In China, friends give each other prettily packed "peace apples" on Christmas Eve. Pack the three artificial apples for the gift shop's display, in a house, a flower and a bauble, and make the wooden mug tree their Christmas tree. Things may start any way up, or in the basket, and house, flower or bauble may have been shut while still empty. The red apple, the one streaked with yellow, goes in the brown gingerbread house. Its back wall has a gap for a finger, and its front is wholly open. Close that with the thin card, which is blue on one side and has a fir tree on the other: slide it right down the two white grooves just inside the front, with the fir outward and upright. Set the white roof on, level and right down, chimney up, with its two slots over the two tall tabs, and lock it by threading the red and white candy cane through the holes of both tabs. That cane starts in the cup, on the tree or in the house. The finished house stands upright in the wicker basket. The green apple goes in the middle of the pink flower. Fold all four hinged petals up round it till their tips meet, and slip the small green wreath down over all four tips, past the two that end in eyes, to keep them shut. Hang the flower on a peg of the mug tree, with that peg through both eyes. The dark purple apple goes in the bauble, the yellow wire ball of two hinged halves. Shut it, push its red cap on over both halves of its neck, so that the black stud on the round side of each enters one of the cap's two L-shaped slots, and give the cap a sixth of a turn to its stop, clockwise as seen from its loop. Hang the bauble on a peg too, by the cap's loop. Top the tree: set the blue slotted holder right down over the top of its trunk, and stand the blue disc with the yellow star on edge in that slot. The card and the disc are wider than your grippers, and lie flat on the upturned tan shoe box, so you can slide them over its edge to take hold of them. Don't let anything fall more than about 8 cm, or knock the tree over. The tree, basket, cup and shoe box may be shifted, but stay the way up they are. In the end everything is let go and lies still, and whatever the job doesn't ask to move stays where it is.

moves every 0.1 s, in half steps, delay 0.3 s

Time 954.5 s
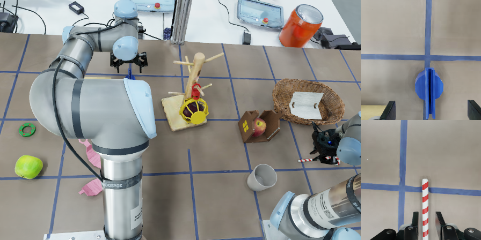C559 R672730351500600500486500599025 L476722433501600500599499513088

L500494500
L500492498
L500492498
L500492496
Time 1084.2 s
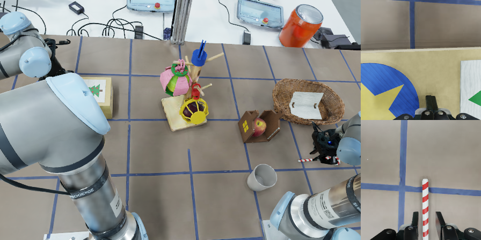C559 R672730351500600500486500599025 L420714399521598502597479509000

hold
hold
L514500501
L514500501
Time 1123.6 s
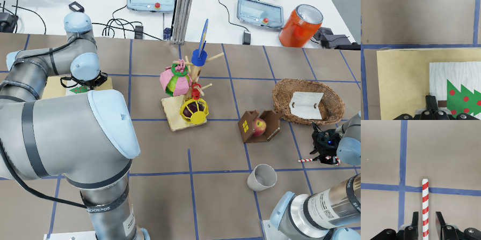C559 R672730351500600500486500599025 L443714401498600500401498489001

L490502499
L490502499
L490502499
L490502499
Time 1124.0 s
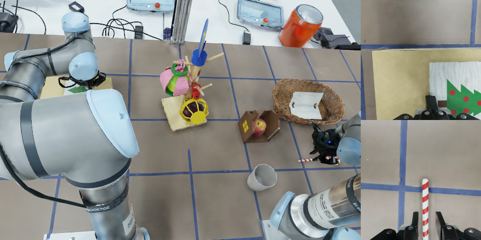C559 R672730351500600500486500599025 L442714401498600500401498489001

L490502499
L490502499
L490502499
L490502499
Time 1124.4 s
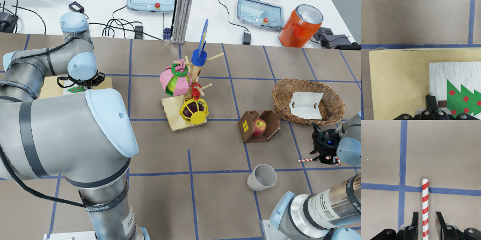C559 R672730351500600500486500599025 L441714400498600500401498489001

L490502499
L492502500
L494502500
L496502500
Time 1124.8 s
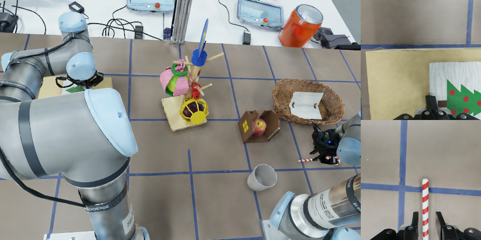C559 R672730351500600500486500599025 L440714400498600500401498489001

hold
hold
hold
hold
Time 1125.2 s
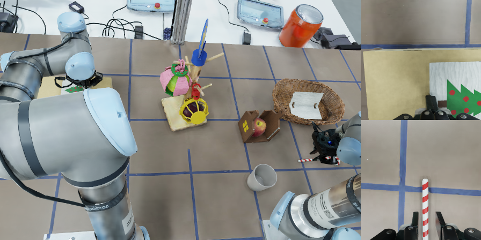C559 R672730351500600500486500599025 L439714400499600500401499489001

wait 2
L500498500
L506498500500500498500
L510498501500500494500
L514498501500500492500
L518498501501500490500
L520498501501500490500
L518498501501500490500
L518498501501500490500
L516498501500500492500
L516498501500502492500
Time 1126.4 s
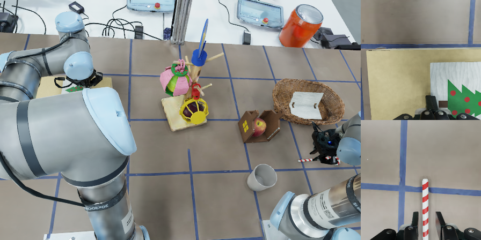C559 R672730351500600500486500599025 L440714401502600500401502489001

L514498501500502492500
L514498501500502492500
L512498501
L510500501
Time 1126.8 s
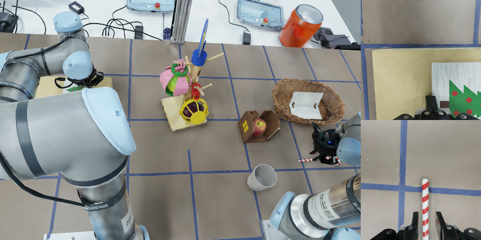C559 R672730351500600500486500599025 L442714401505600500401505489001

L508502500
L506502500
L504502500
L502502500
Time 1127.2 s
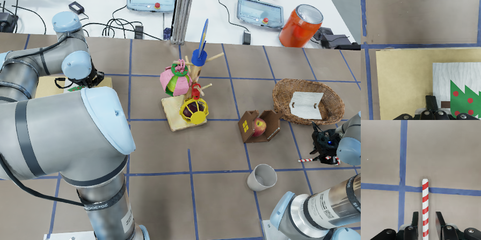C559 R672730351500600500486500599025 L443714401507600501401507490001

L500502500
L498502500
L496502500
L494502500
L494502500
L494502500
L496502498
L496502498
hold
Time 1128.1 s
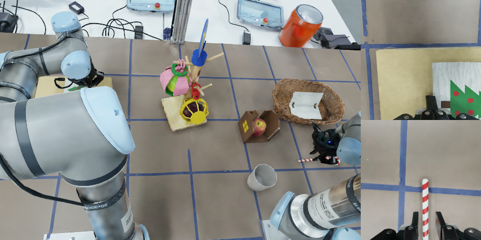C559 R672730351500600500486500599025 L442714401508600501401508490000

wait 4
L496500498
L488500497
L478500497
L468500494
L462500494
L460500494
L500500500
L500500500
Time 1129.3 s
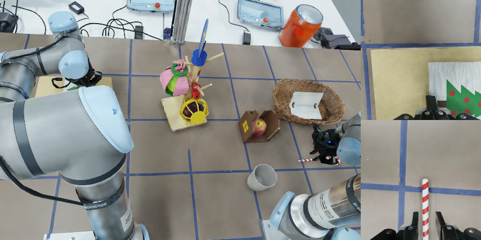C559 R672730351500600500486500599025 L439714401508600501401508490000

L506500500
L506500500
L506500500
L506500500
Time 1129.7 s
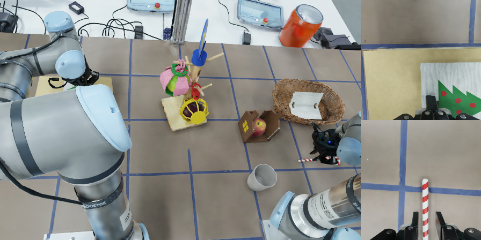C559 R672730351500600500486500599025 L438714400508600501401508490000

L506500500
L506490500
L504480500
L504480500
L504480500
L512484505
L520490505
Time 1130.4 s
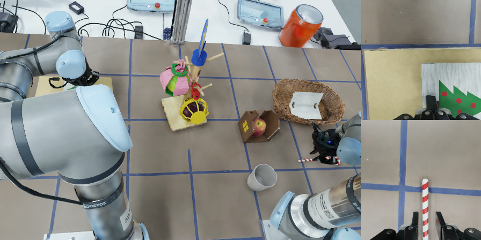C559 R672730351500600500486500599025 L438713400508600500401508490000

L526494506
L530496506
L530496506502500498500
L528498506
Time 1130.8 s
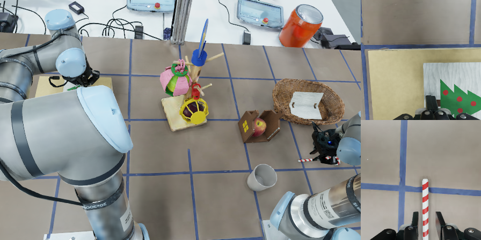C559 R672730351500600500486500599025 L440712400508600500401508490000

L526498506
L524498503
L522498503
L520498503
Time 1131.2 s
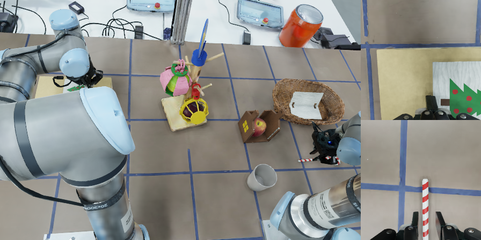C559 R672730351500600500486500599025 L443712401508600500401508490000

L520498503
L516498503
L512498503
L510498503
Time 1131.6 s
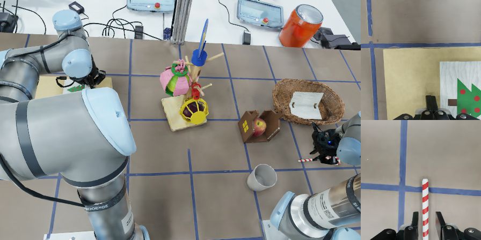C559 R672730351500600500486500599025 L445712401508600501401508490000

L508500502
L506504500
L502506500
L500506500
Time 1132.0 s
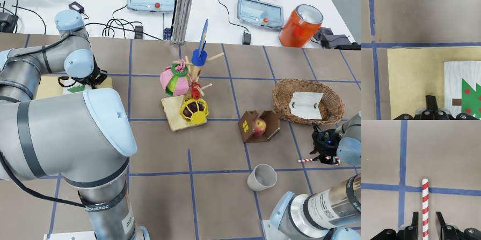C559 R672730351500600500486500599025 L446712402508600501401508490000

L500508500
L500508500
L500508500
L498508500
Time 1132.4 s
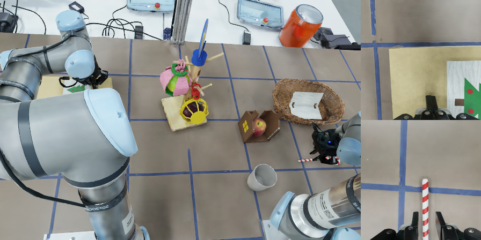C559 R672730351500600500486500599025 L446713402508600501401509490000

L498506498
L498504498
hold
L496502498
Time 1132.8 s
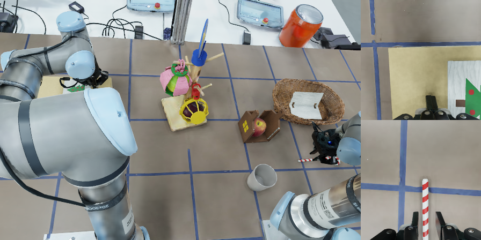C559 R672730351500600500486500599025 L446714402508600501401509490001

L494502500
L494502500
L492500500
L490500499
L490500499
L492500500
L494500500
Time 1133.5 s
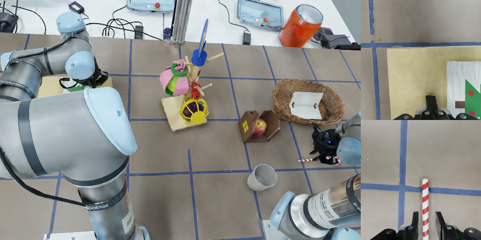C559 R672730351500600500486500599025 L446714402509600501401509490000

hold
hold
hold
hold
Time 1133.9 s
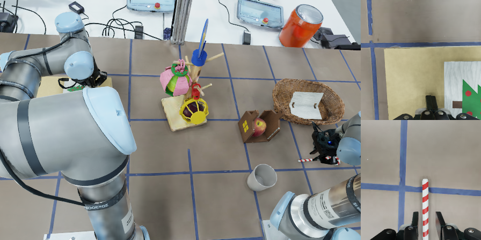C559 R672730351500600500486500599025 L445714402509600501401509490000

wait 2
L492500500
L482498497
L472500496
L468500496
L472500496
L472500496
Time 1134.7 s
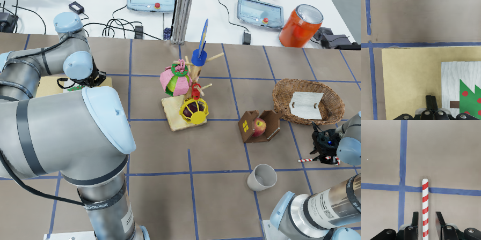C559 R672730351500600500486500599025 L444714401509600501401509490001

L472500496
L474500496
L474500496
L474500496
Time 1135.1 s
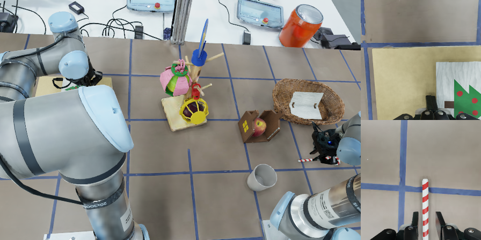C559 R672730351500600500486500599025 L440714401509600501401509490000

L500500500
L500500500
hold
L504500500
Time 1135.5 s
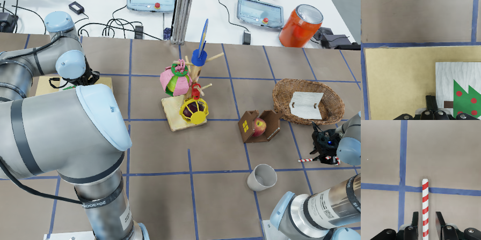C559 R672730351500600500486500599025 L438714401509600501401509490000

L494500500
L484500499
L474500498
L468500496
L472502496
L472502496
L472502494
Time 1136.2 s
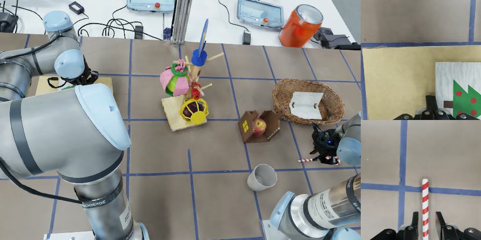C559 R672730351500600500486500599025 L437714401509600501401509490000

L474502494
L474502494
L474502496
L476502497
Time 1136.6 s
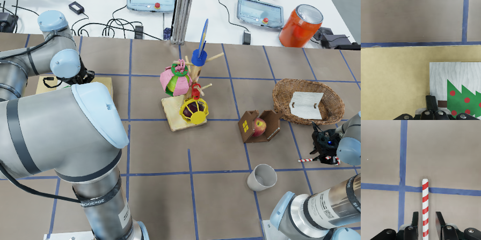C559 R672730351500600500486500599025 L433714401509600501401509490000

L478502497
L480502497
L482502497
L482502497
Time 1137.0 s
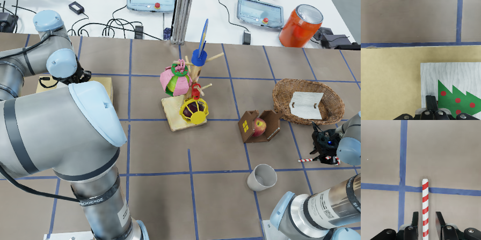C559 R672730351500600500486500599025 L431714400509600501401509490000

L484502497
L486502497
L486502497
L488502497
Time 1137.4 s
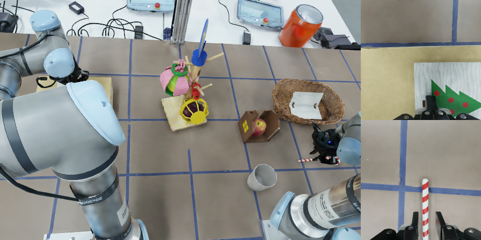C559 R672730351500600500486500599025 L429714400509600501401509490000

L490502497
L490502497
L490502497
L490502497
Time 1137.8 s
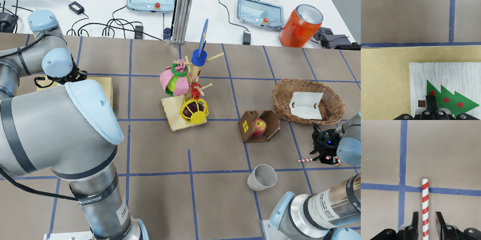C559 R672730351500600500486500599025 L428714400509600501401509490000

L490502497
L490502497
L488502497
L488502497
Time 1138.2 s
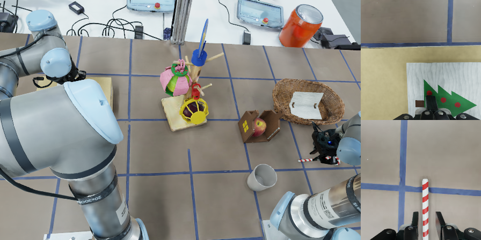C559 R672730351500600500486500599025 L427714400509600501401509490000

L488502497
L490502497
L494502498
L496502498
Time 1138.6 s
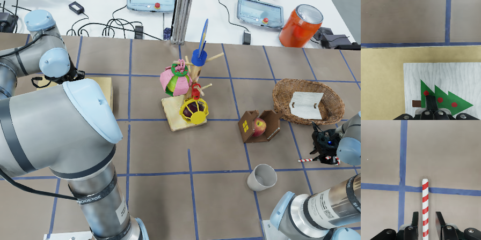C559 R672730351500600500486500599025 L426713400509600501401509490000

L496502500
L498502500
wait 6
L498498498
L498494498
L500494502500500508522
L500494504499500518522
L502494508496500526540
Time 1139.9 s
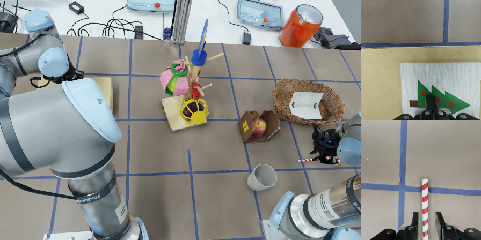C559 R672730351500600500486500599025 L425714400509600501401509490000

L503494512496500532540
L503494510498500526540
L504496508499500518540
L504496506499500510540
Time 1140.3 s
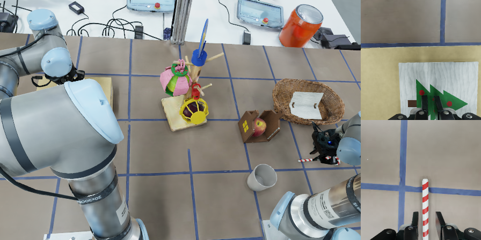C559 R672730351500600500486500599025 L425713400501600500401501490023

L504498504500500506540
L502498502500500502540
L502498502502500502530
L502498502502500500520
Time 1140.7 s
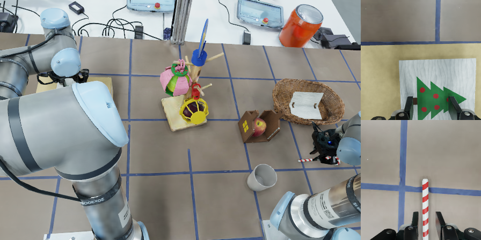C559 R672730351500600500486500599025 L425713401494600499401494490064

L502498502502500500511
hold
hold
hold
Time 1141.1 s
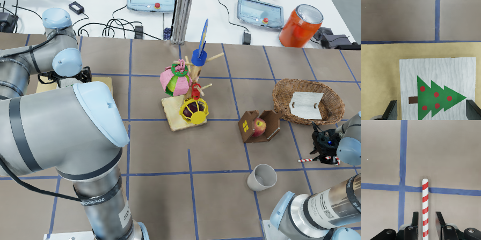C559 R672730351500600500486500599025 L425713401493600499401493490088

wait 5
L498504500
L498508500
L498510500
L498512500
L498514500
L500514500
L500514500
L500512500
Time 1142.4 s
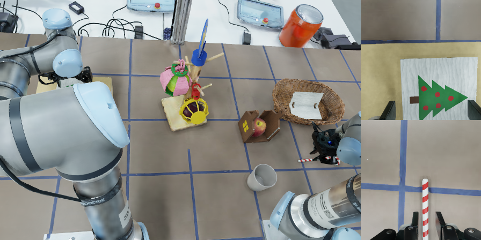C559 R672730351500600500486500599025 L425713401493600500401493490088

L500512500
L500512500
L500512500
L500512500
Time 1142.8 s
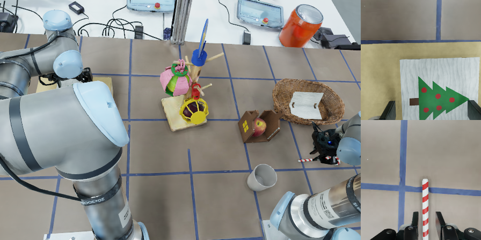C559 R672730351500600500486500599025 L425714401493600500401493490088

L500510500
L500510500
L500510500
L500510500
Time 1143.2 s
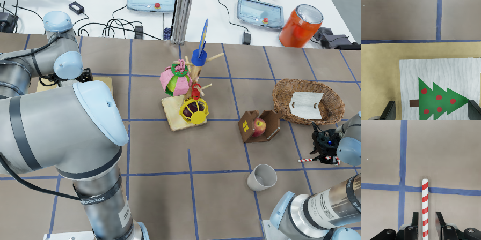C559 R672730351500600500486500599025 L425715401493600500401493490088

L500510500
L500508500
L500506500
L500504500
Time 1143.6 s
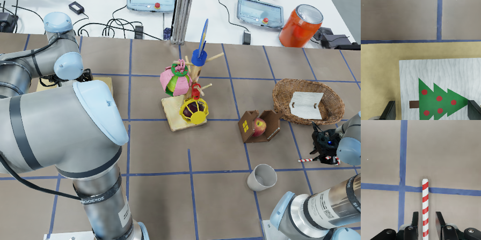C559 R672730351500600500486500599025 L425716401493600500401493490088

L500504500
hold
hold
hold
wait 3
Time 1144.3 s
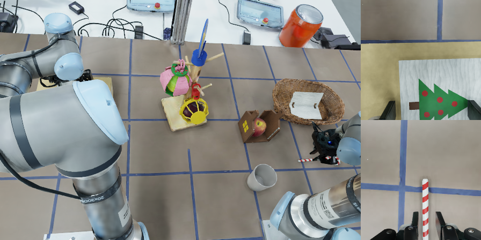C559 R672730351500600500486500599025 L425717401493600500401493490088

L490500497
L480500495500496500500
L470500492
L464500492500494500500
L468500492
L470500492498494500500
L470500492
L472500492
